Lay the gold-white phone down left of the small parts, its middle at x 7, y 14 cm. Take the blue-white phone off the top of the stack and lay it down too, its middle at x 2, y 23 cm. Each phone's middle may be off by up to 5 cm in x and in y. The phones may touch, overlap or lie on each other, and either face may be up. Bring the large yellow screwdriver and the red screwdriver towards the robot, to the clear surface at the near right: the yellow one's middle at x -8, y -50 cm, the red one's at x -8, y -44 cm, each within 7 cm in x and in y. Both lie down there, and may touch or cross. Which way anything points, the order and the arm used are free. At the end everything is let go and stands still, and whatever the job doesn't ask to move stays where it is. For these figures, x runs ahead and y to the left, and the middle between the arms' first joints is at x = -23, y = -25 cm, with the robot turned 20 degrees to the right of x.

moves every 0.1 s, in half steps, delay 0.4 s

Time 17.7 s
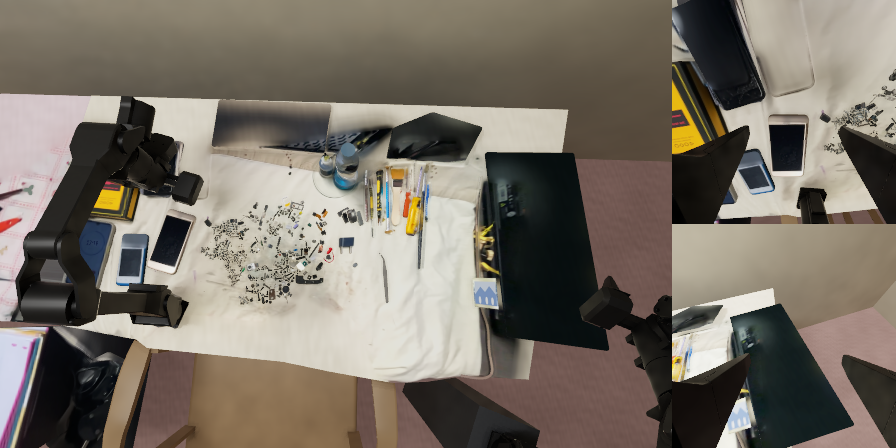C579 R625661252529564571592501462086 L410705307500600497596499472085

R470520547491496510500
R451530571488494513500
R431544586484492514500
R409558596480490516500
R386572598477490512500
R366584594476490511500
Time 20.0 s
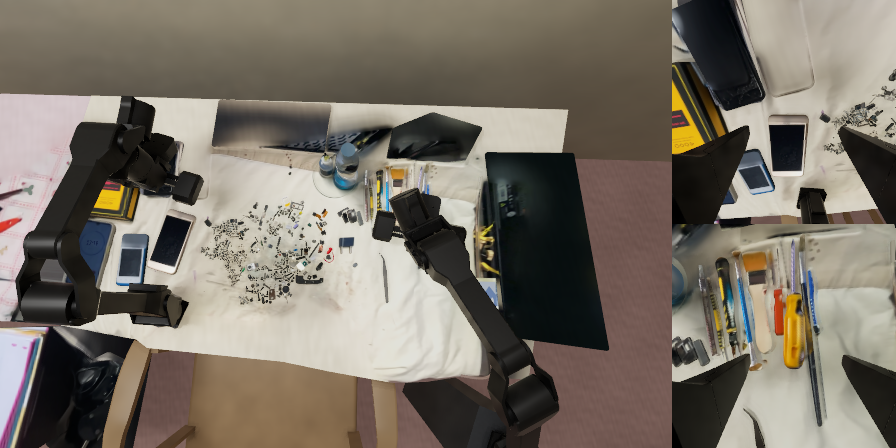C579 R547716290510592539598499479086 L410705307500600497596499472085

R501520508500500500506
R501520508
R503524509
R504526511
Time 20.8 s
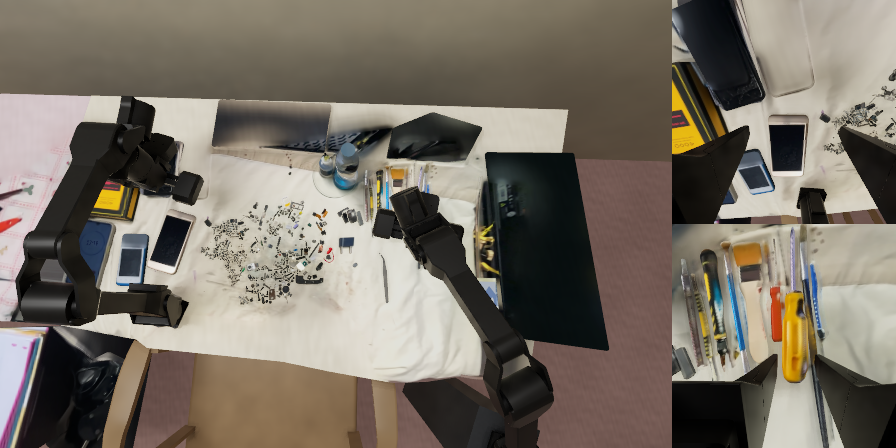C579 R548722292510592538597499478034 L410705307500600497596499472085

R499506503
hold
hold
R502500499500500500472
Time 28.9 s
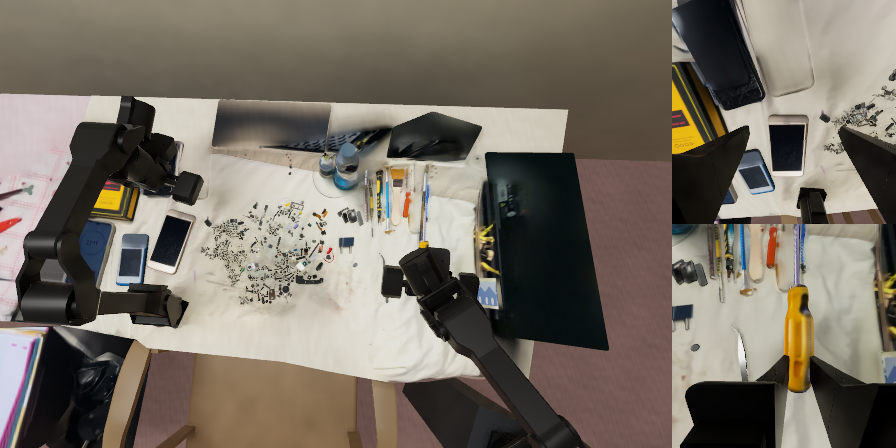C579 R550712260505592539600499490013 L410705307500600497596499472085

R533534420500496500490
R532534429
R529534439500496500490
R523528451
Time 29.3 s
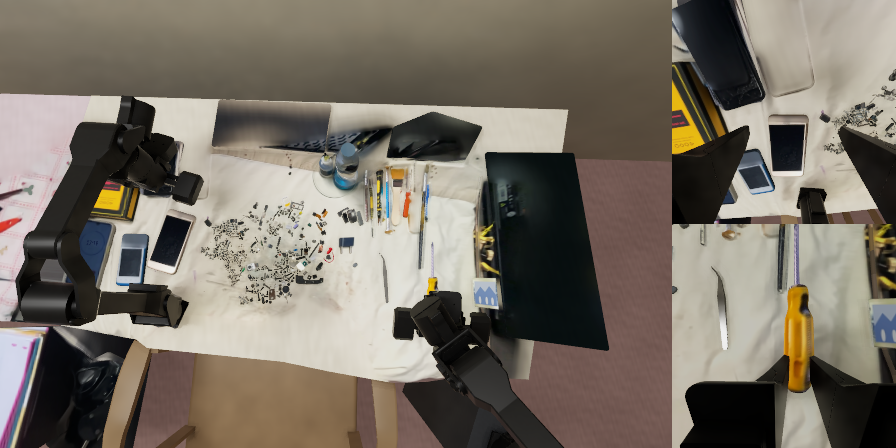C579 R556717241503592540600499493013 L410705307500600497596499472085

R518522466
R510512481
R506504492
R501500497
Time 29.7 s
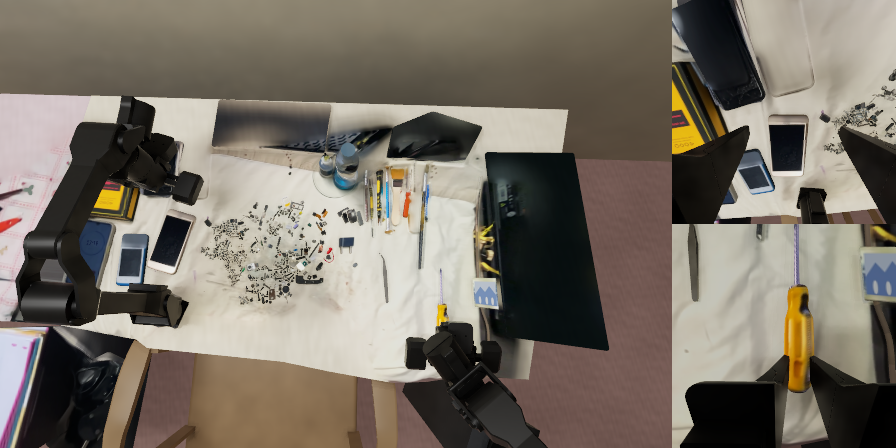C579 R562723227502592540600499496013 L410705307500600497596499472085

hold
hold
hold
R500502500500500500531
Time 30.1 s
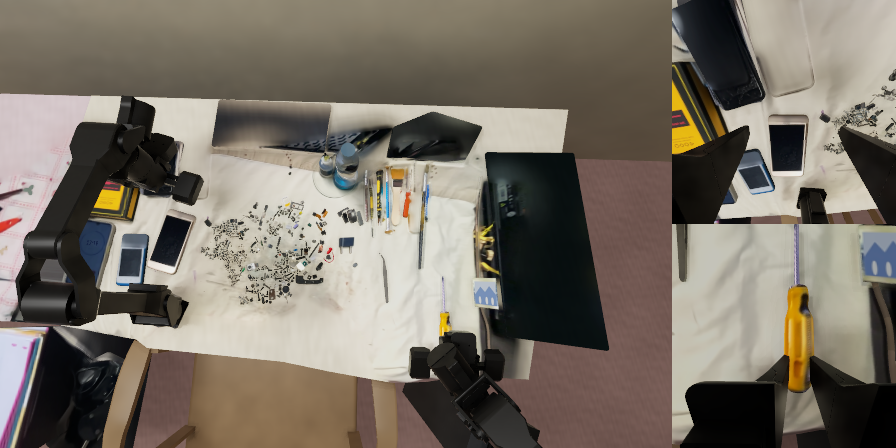C579 R563725224502592540600500497013 L410705307500600497596499472085

R502502499500500500531
R502500499499500498526
hold
hold
hold
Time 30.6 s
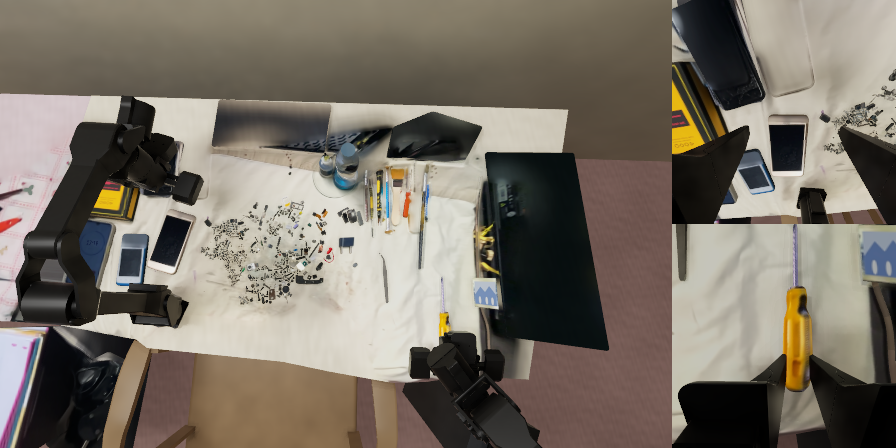C579 R563725224502592540600500497029 L410705307500600497596499472085

hold
R500484500
R500464500
R498444501501500502472
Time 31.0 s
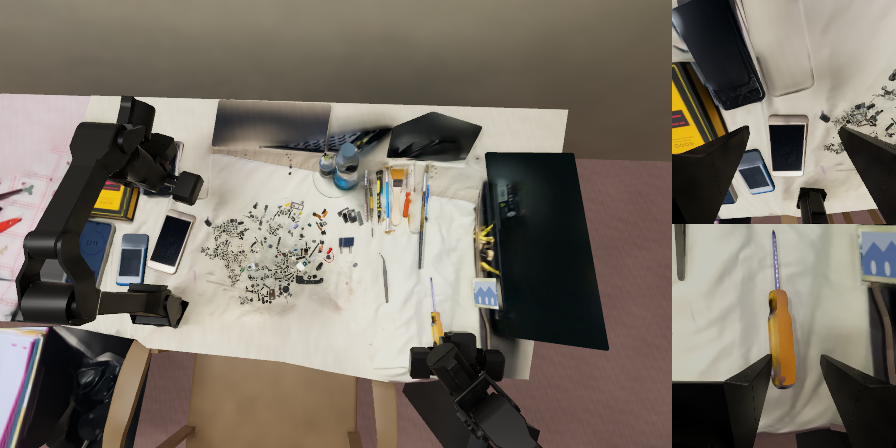C579 R563725224502592540600499496045 L410705307500600497596499472085

R500434500501500502472
R500458500500500500487
R500486500499500498509
hold
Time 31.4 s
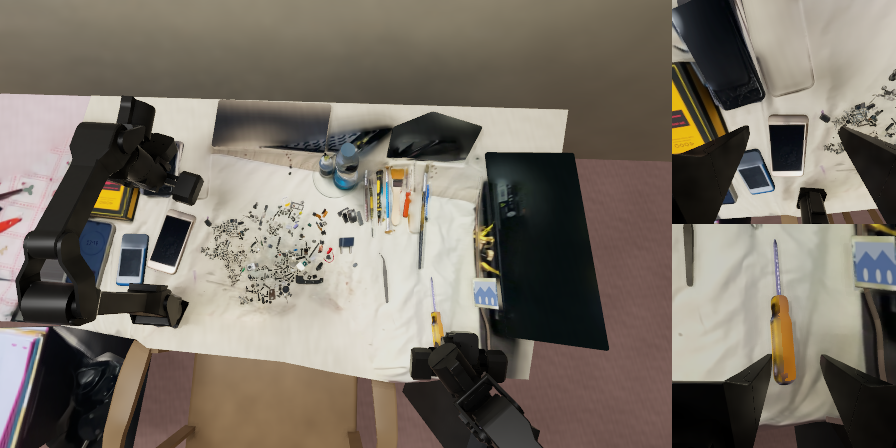C579 R563720224502592540600499497037 L410705307500600497596499472085

hold
hold
hold
R499498503
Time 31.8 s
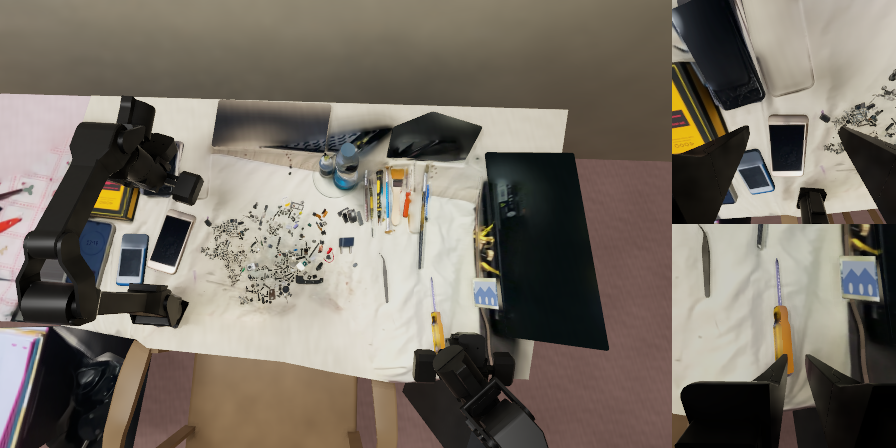C579 R563714224502592540600499496016 L410705307500600497596499472085

R493492515
R485484531
R478476546503502501500
R471472561
R467472573502504499500
R462472586502506499500
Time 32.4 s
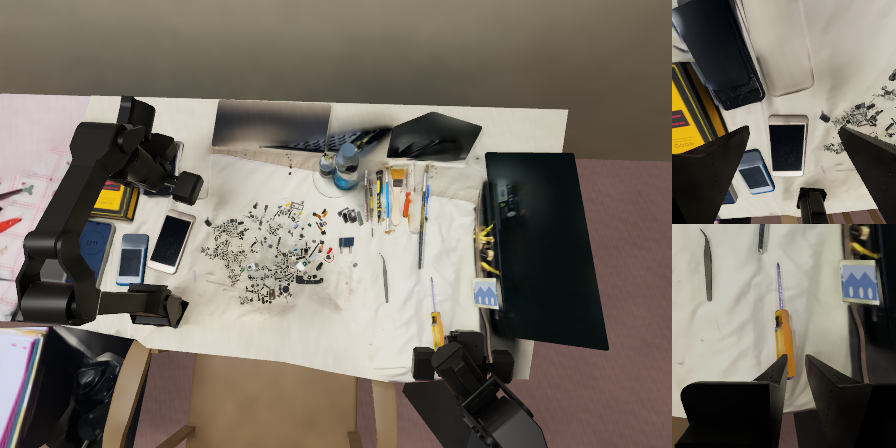C579 R562713226503592540600499496016 L410705307500600497596499472085

R461478594502506499500
R463482604504506501500
R465490610504506501500
R468500613504506499500
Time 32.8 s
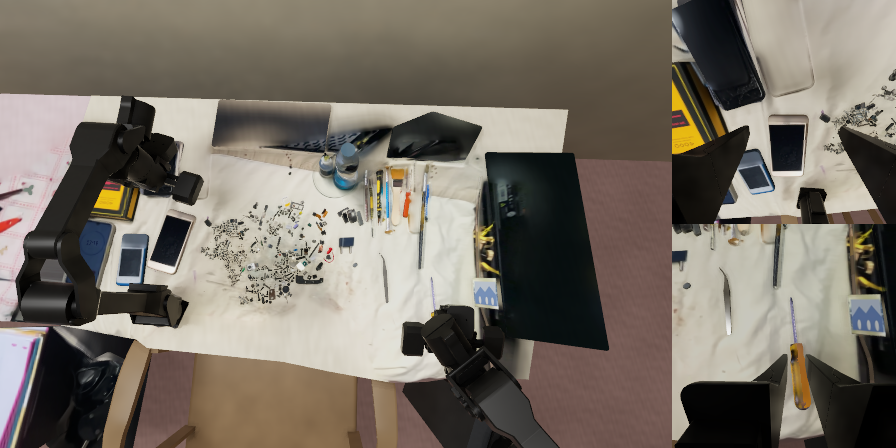C579 R556707239503591541600499494016 L410705307500600497596499472085

R471508614504506499500
R476516612504506499500
R482524606
R488532598502504499500
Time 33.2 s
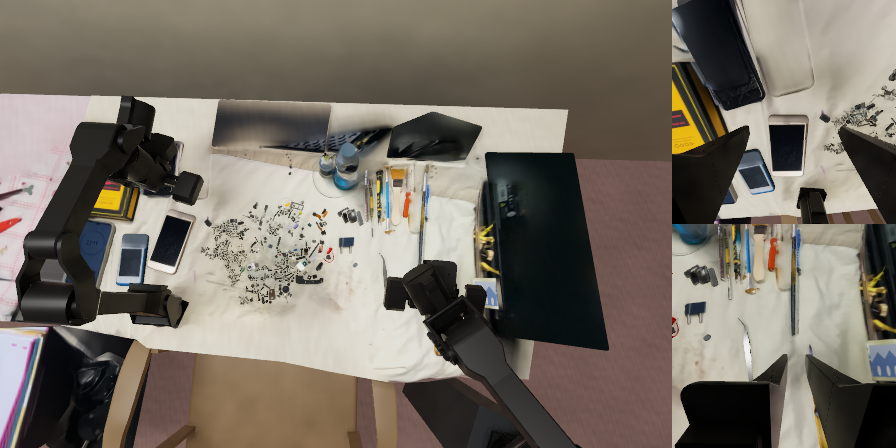C579 R549705260505590543599500489016 L410705307500600497596499472085

R491534588502506499500
R496536578502506499500
R499532564
R501528551502502499500
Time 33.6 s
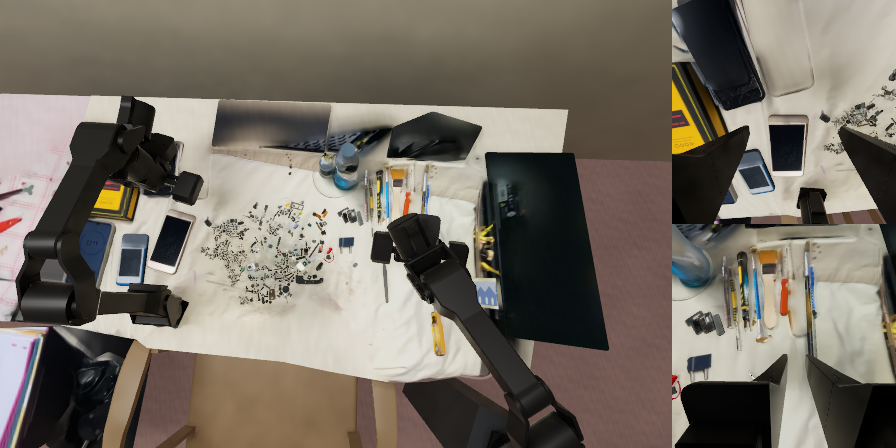C579 R545710283508589545599499486016 L410705307500600497596499472085

R503522537
R501514521502502499500
R501504508
hold
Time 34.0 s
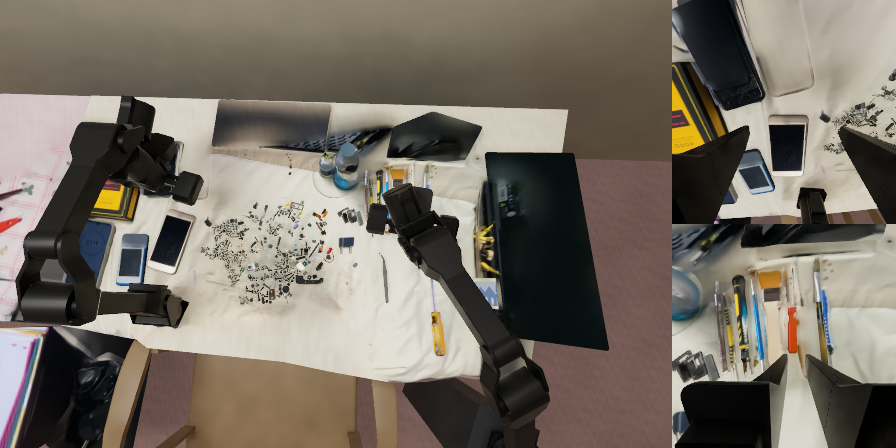C579 R544717297509589545598499482016 L410705307500600497596499472085

hold
hold
hold
hold
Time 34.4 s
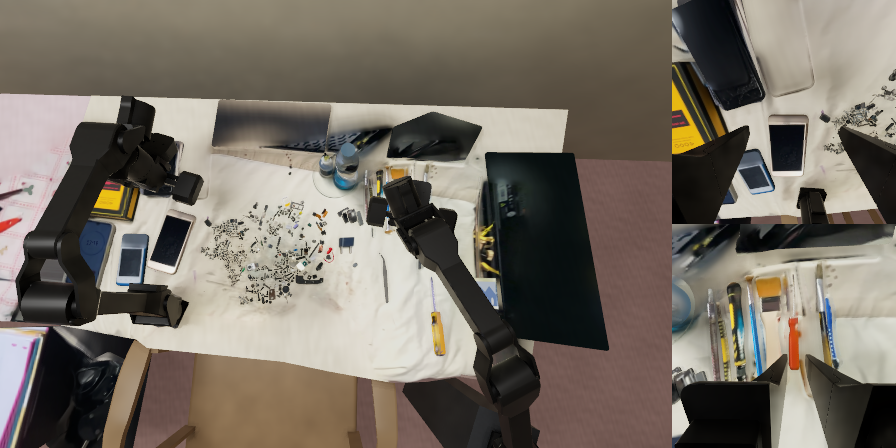C579 R544719301510588546598498482016 L410705307500600497596499472085

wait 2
R501510508500498500500
R503520516
R505524520501496502500
R506522517
R503522516
R503524514
R501518510
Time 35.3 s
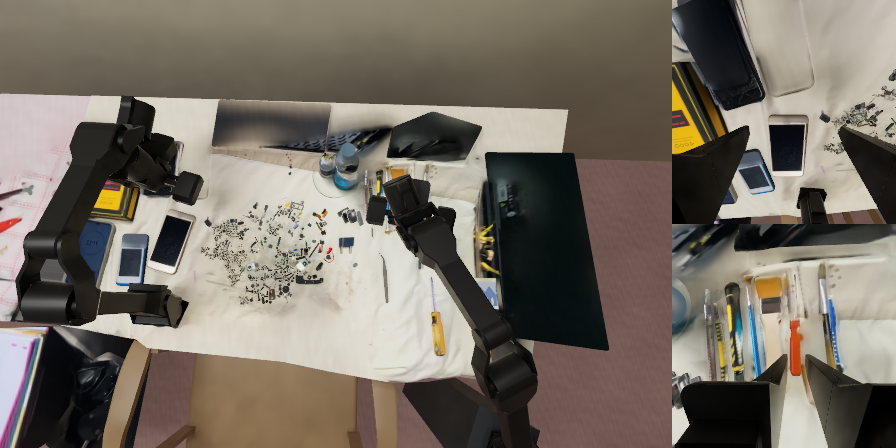C579 R545722303510588546598498482016 L410705307500600497596499472085

R503512508
R502508506
R502506506
R501504504
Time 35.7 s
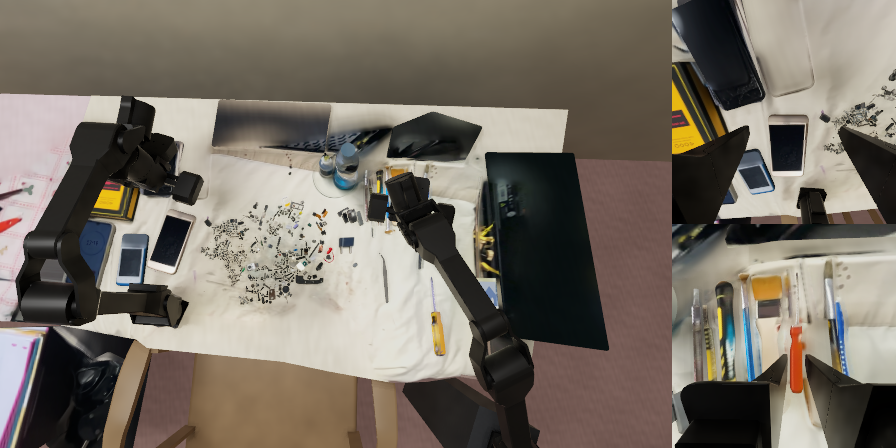C579 R545726305509588546599499484016 L410705307500600497596499472085

hold
hold
R501500502500500500483
R501500502500500500483
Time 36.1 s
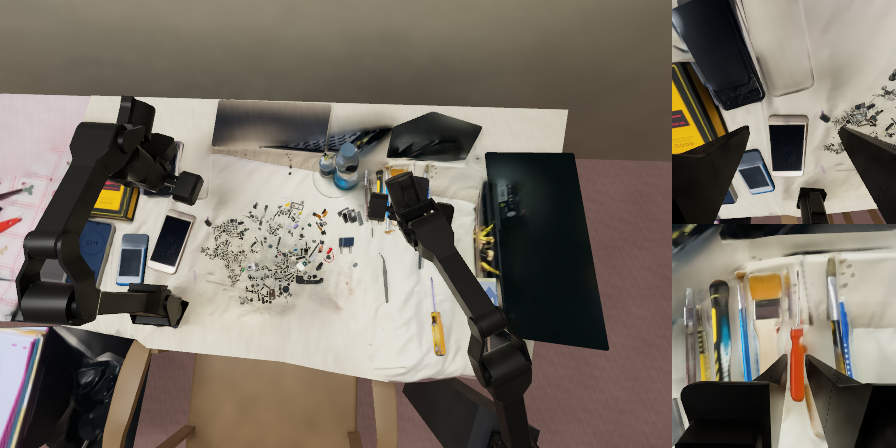C579 R545728306509588546599499483016 L410705307500600497596499472085

R500500500500500500494
R499500498500500500495
R500500500500500500495
R502490499
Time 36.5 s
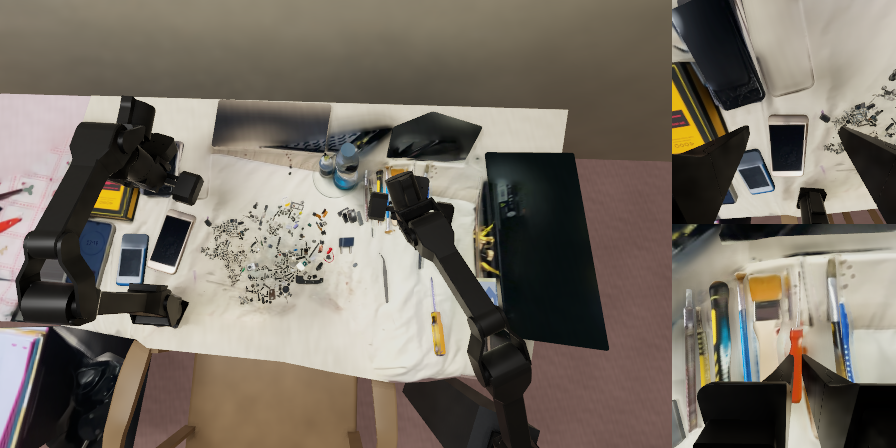C579 R546728307509588546599499483005 L410705307500600497596499472085

R500476500
R500450500
R498430501
R498454501
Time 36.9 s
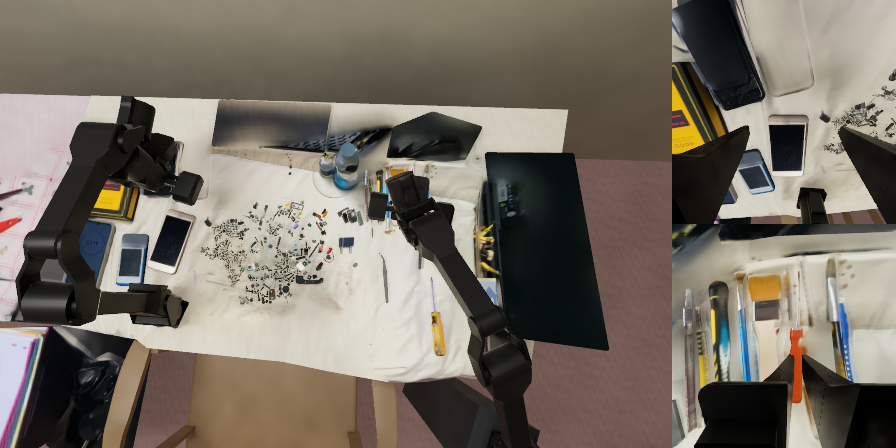C579 R546728306509588546599499483005 L410705307500600497596499472085

R500484500
hold
hold
hold
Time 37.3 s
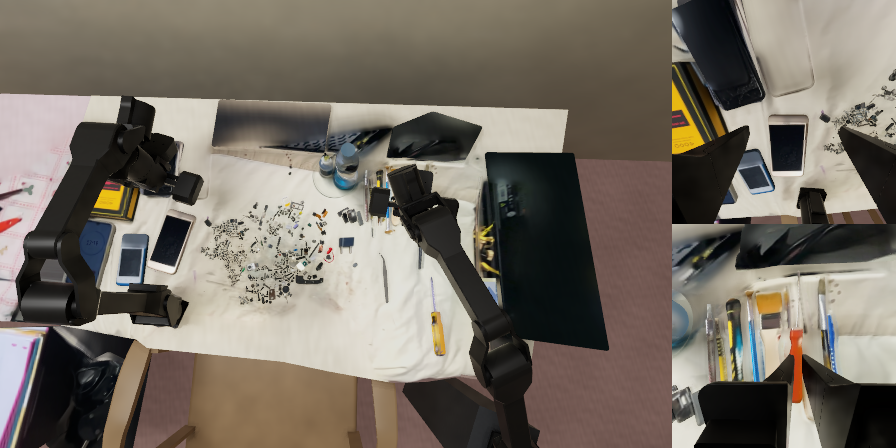C579 R545718307508588546599499483005 L410705307500600497596499472085

hold
R497500499
R493498492
R490498482
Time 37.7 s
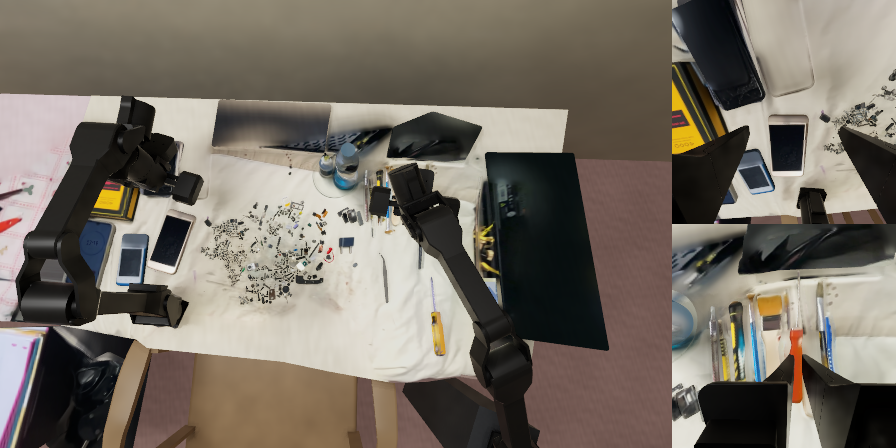C579 R546718307509588546599499483005 L410705307500600497596499472085

R484498472500498500495
R480496462500496500495
R477496453
R475496443500496500495
R477498436
R480500426499496498495
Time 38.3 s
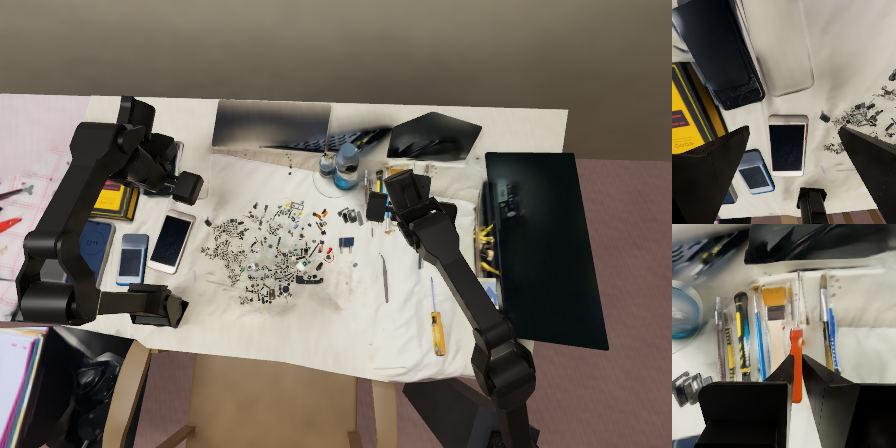C579 R543717302508588546599499485005 L410705307500600497596499472085

R485502421
R488506413500496500495
R493510409500494500495
R499512407
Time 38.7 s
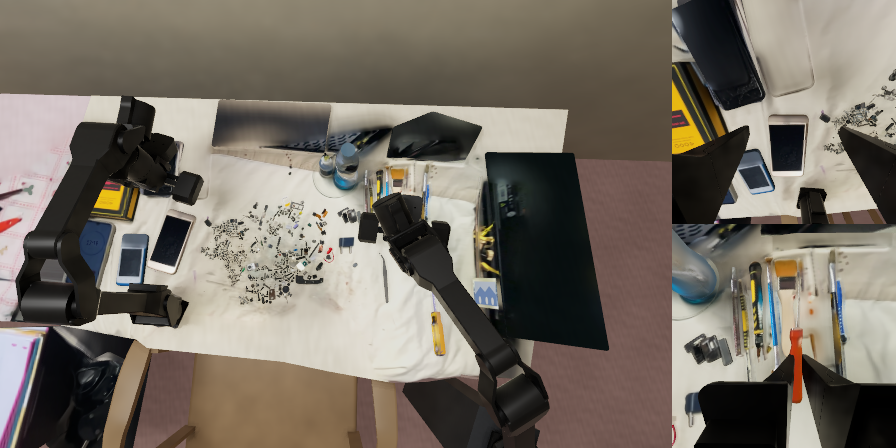C579 R538717291507588546599499487005 L410705307500600497596499472085

R505516407500496500495
R511518407
R516522407500496500495
R522522412500496500495
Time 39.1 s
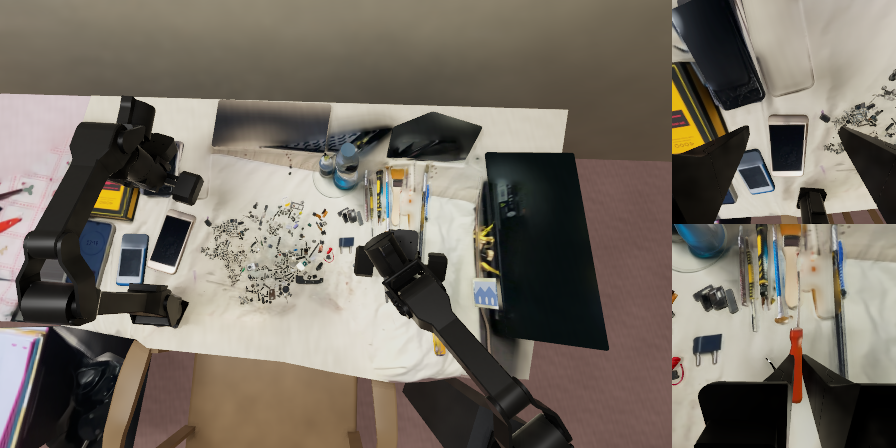C579 R536717273506588546600498491005 L410705307500600497596499472085

R524524419500496500495
R525524427500496500495
R526524436
R525522444502498499495
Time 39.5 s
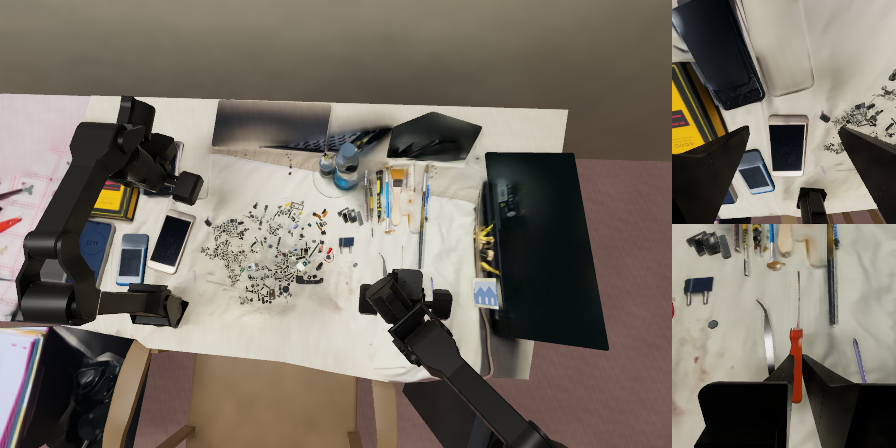C579 R539721254505588547600498493005 L410705307500600497596499472085

R521516457
R515512469500498500495
R509508482
R502502493
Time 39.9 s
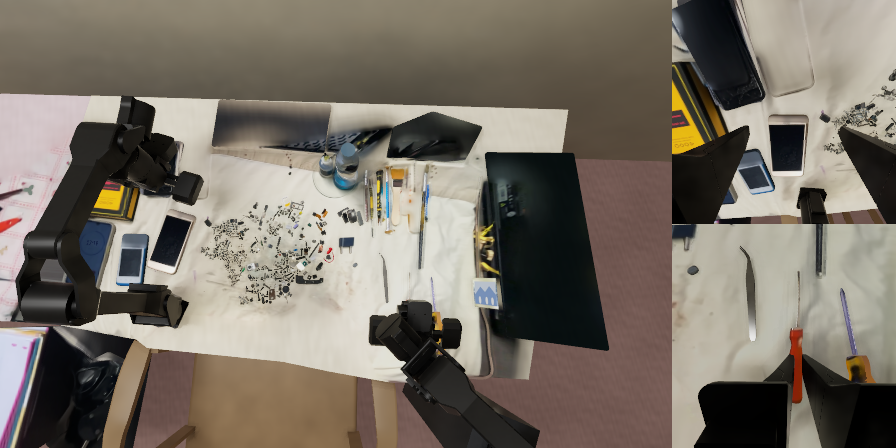C579 R544725240503588547600498496005 L410705307500600497596499472085

hold
hold
hold
hold
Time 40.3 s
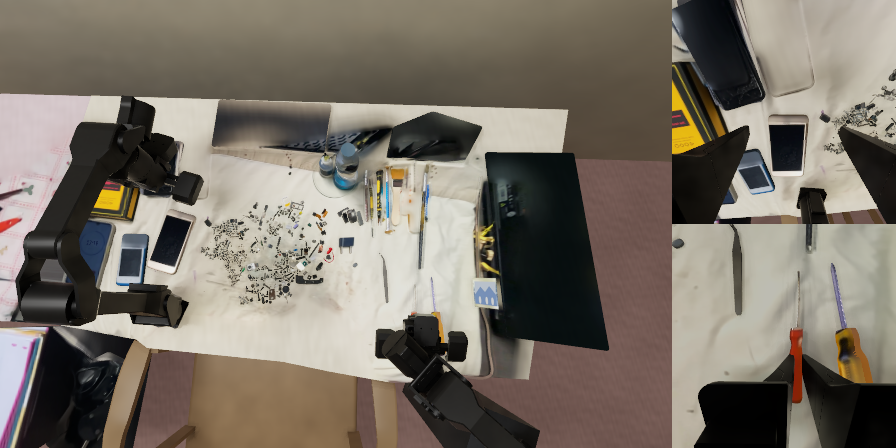C579 R547727234503588547600498496005 L410705307500600497596499472085

R500498500503500501523
R500500500500498500523
R500502500500500500520
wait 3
R500484500
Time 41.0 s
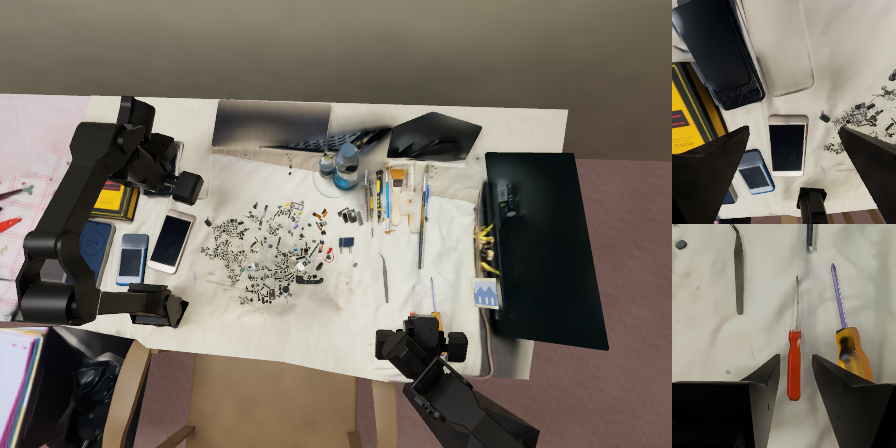C579 R546727234503588548600499497029 L410705307500600497596499472085

R500470500
R500430500500500500540
R500402500500500500540
R498386501500500500540
R500388500500500500521
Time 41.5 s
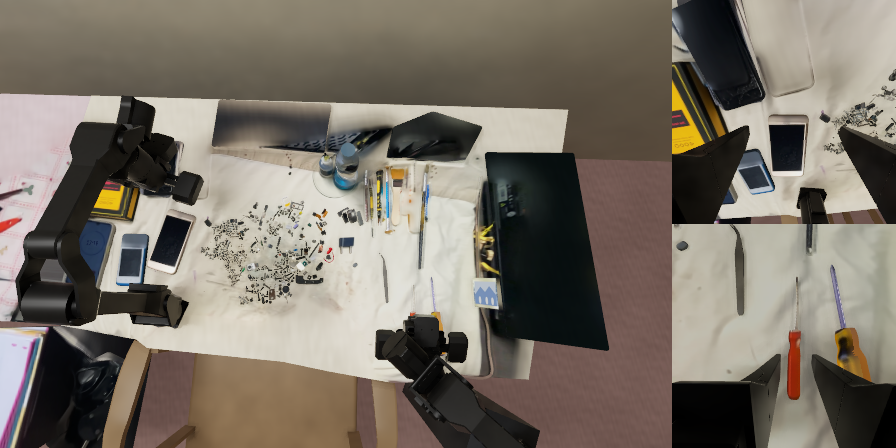C579 R546725234503588548600499497029 L410705307500600497596499472085

R500432500501500502508
R500480500
hold
hold
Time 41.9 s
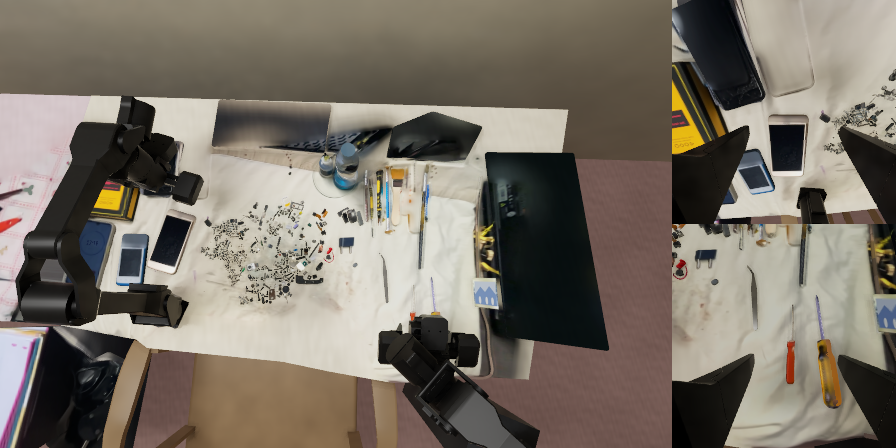C579 R546706235503588548600498497081 L410705307500600497596499472085

hold
hold
hold
hold
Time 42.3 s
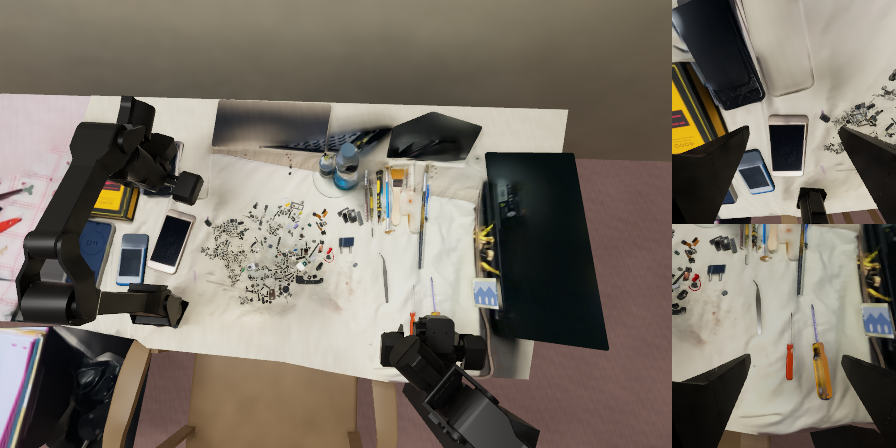C579 R546701235503588548600499496085 L410705307500600497596499472085

hold
hold
hold
hold
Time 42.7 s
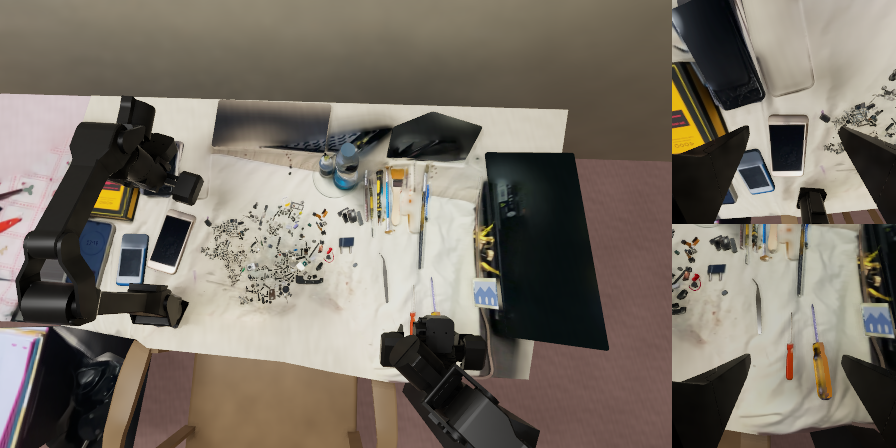C579 R546701235502588548600499496085 L410705307500600497596499472085

hold
hold
hold
hold
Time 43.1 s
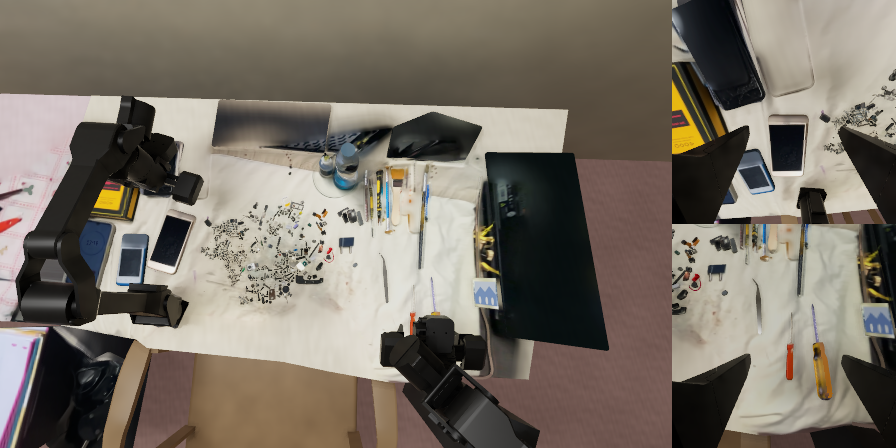C579 R546701235502588548600499496085 L410705307500600497596499472085

done
